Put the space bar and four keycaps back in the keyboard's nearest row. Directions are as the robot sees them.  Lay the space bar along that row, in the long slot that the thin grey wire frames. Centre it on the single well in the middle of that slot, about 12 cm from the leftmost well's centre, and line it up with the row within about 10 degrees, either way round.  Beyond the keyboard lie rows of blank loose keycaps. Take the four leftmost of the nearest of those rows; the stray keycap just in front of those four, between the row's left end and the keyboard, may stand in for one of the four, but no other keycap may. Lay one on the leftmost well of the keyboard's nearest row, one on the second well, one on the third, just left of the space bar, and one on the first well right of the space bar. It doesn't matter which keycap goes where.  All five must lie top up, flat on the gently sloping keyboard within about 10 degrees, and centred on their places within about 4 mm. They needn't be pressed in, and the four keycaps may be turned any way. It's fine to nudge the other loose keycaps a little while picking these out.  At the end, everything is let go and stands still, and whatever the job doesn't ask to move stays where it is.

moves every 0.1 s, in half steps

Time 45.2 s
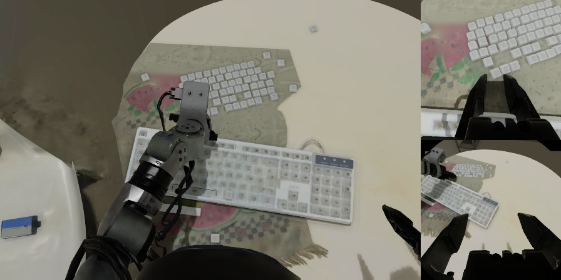C568 R572628280472560575595503532082e574623216 L493673336509576565599500487026e468627269

L504502507
L503504503
L500502502498500500483
L502502500498500500483
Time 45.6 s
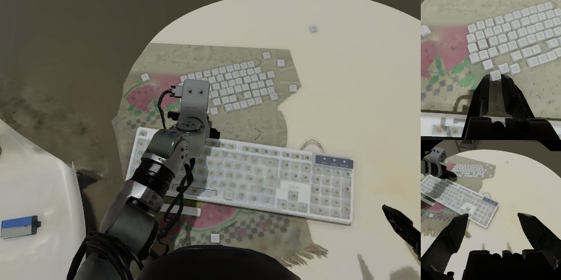C568 R572628280472560575595503532082e574623216 L493673337508576565599500487017e469626269

L502502500498500500491
L503502497500500500494
L502502498500500500494
L503502497500500498494
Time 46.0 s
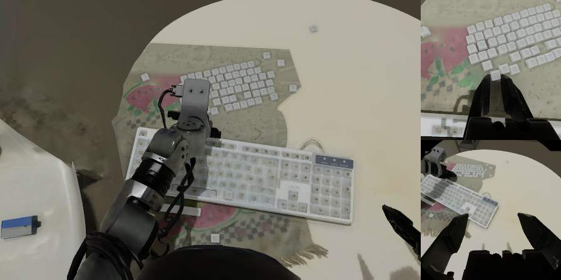C568 R572628280472560575595503532082e574623216 L494673337509575565599500487016e469626270

L502504498
L502504498
L501504496
L500504498
L502504498
L499506496
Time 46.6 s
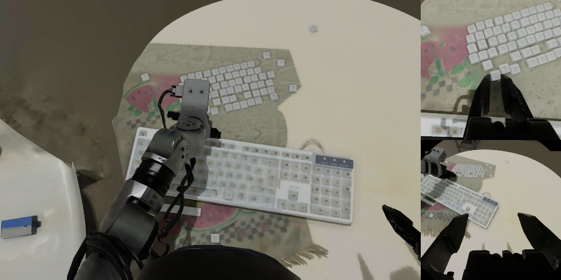C568 R572628280472560575595503532082e574623216 L494673337509576565599500487016e469626270

hold
hold
L502504498
L502504498
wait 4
L500496498
L500490498
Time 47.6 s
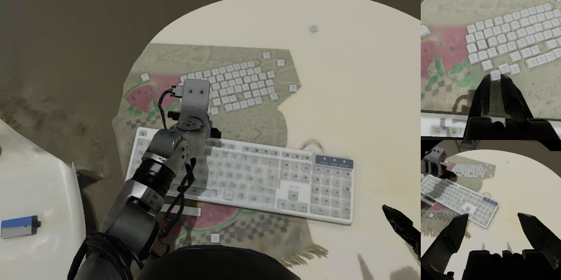C568 R572628280472560575595503532082e574623216 L494673337509576565599500487016e469626270

L502476498
L498466500
L495448489500508500490
L491434479500514500490
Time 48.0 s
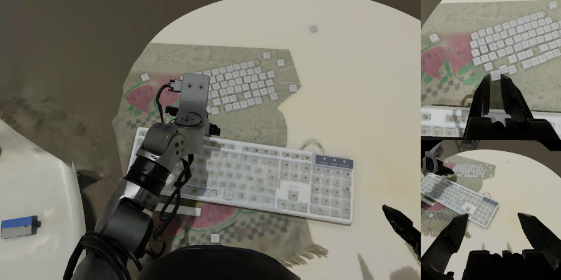C568 R572628280472560575595503532082e574623216 L493666336509576565599501485015e466626269

L483444463502542500490
L478464448502568502490
L474482438505582503490
L487490433502588502490
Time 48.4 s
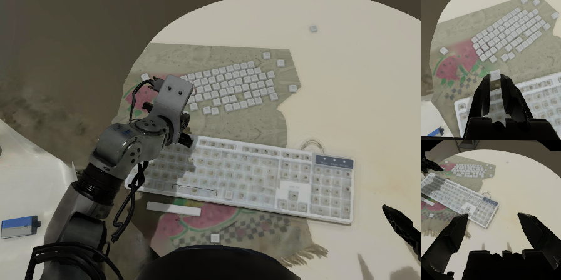C568 R572628280472560575595503532082e574623216 L486660329532574559586502450015e449624267

L483498432502588502490
L477500435504588501490
L473504432504588501490
L469506433506586501490
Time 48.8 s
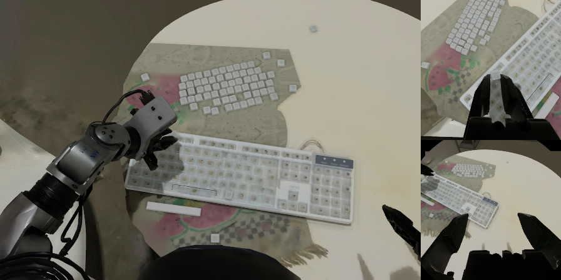C568 R572628280472560575595503532082e574623216 L481660317558573535549503413015e436617262

L460512433507586503490
L453514435507584505490
L446518434507584505490
L441522431507584505490e508518498
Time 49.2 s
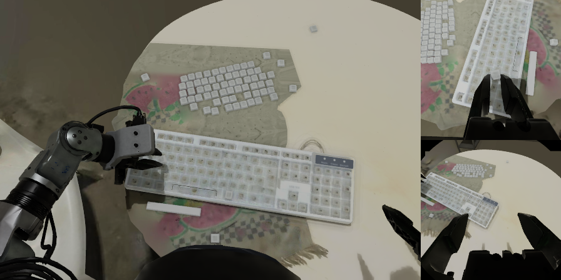C568 R572628280472560575595503532082e574623216 L475662305569573504498506400015e433616259

L446534442507568505490e518526506
L455540457507554503490
L467536479505528503490
L478528493502510502490
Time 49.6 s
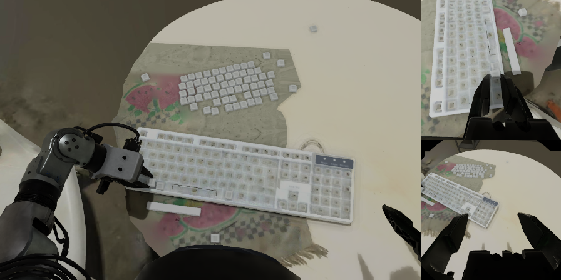C568 R572628280472560575595503532082e574623216 L470669298566573485468509406015e438621261

L484514500
L490506502
L492500502
L494500501
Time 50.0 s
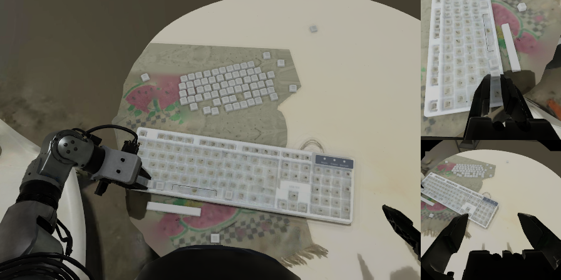C568 R572628280472560575595503532082e574623216 L469670298566573484468509406015e439622262

L494500501
L492500502
L492500502
L492500502
L494500501
L494500501
L494500501
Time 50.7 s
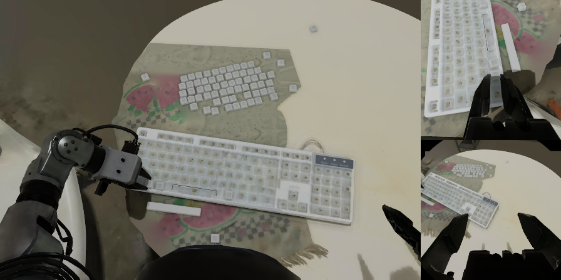C568 R572628280472560575595503532082e574623216 L469670298566574484467509406015e439622262

L492500502
L492500502
L494500501
L494500501
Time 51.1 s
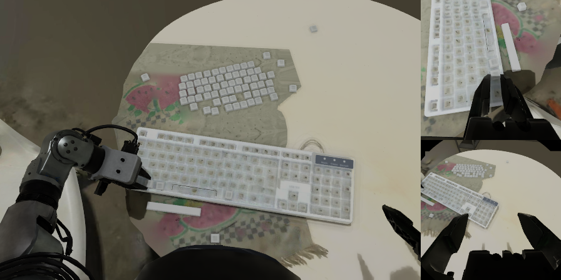C568 R572628280472560575595503532082e574623216 L469670298566574484468509406015e439621262

L494500501
L494500501
L494500501
L494500501
L494500501
L494500501
L494500501
L494500501
L496500501
L496500501
L494498501
L492496502
L493498504
L493498504
L495500505
hold
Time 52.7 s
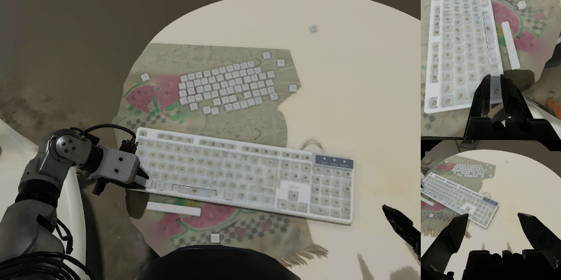C568 R572628280472560575595503532082e574623216 L468670298566574484468509406015e439621262

hold
hold
L498500500502498500504
L498500500502498500490
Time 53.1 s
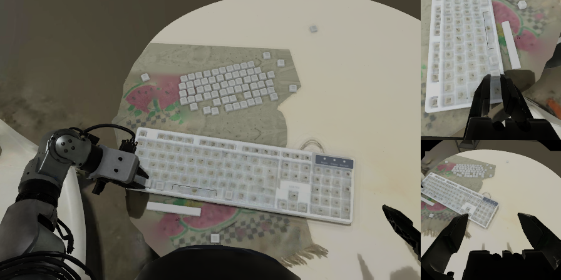C568 R572628280472560575595503532082e574623216 L468670298566574485468509406015e439621262

L498500500500500500494
L498500500500500500494
L498500500500500500494
hold
